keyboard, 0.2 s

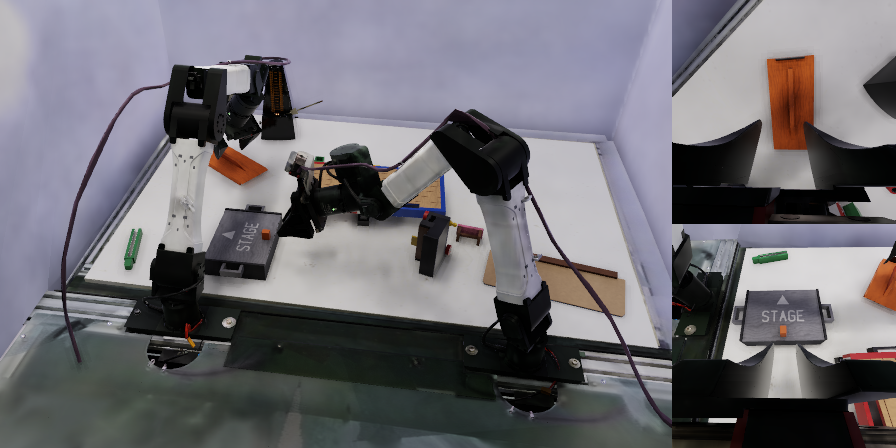R -101 785 957, -93 33 15, 16 0 99, 34. L -258 795 1263, -48 77 42, 72 7 69, 66. Camera 863, 0 63 77, 100 0 0

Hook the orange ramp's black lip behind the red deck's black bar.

L> f1 s1 x1
